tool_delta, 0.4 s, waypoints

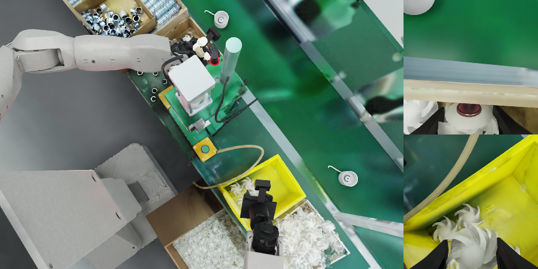R 169 985 -88, 3 87 49, 100 1 -8, 44. L 12 1084 432, 38 86 34, 67 0 -74, 44. Camera 1117, -1 99 11, 100 1 0

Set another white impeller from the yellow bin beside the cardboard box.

R500500500500500500456 L501499501500499500515
